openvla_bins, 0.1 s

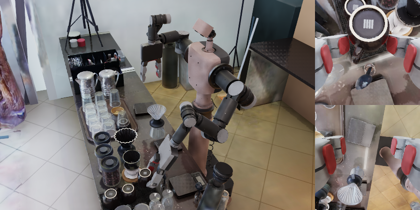R -47 -190 2013, -4 78 62, 90 -24 36, 106. L -42 379 1494, -45 74 50, -2 -57 82, 68. Camera 1266, 0 -83 -56

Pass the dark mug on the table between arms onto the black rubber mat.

128 128 128 128 128 128 255 128 132 131 128 128 128 39
